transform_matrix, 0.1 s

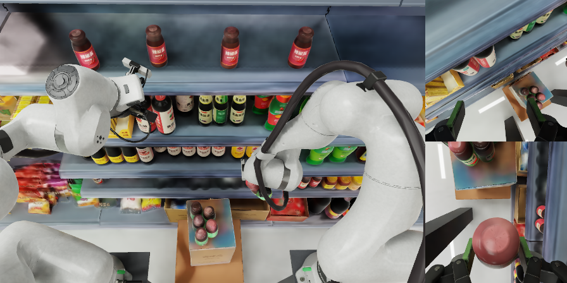R 352 -190 -111, -6 17 -98, 100 1 -6, 58. L 419 219 318, 46 -21 -86, -48 -88 -4, 80. Camera -119 24 1025, 52 -2 -85, -1 -100 2
right matrix: 0.003 0.998 -0.061 0.352 0.985 0.008 0.173 -0.190 0.173 -0.060 -0.983 -0.111; gripper: 0.058
left matrix: 0.746 -0.479 0.462 0.419 -0.433 -0.877 -0.209 0.219 0.505 -0.044 -0.862 0.318; gripper: 0.080

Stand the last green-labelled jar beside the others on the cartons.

right matrix: -0.098 0.990 -0.103 0.347 0.947 0.125 0.295 -0.162 0.305 -0.069 -0.950 -0.153; gripper: 0.040
left matrix: 0.728 -0.368 0.578 0.432 -0.312 -0.929 -0.198 0.223 0.610 -0.036 -0.791 0.363; gripper: 0.081
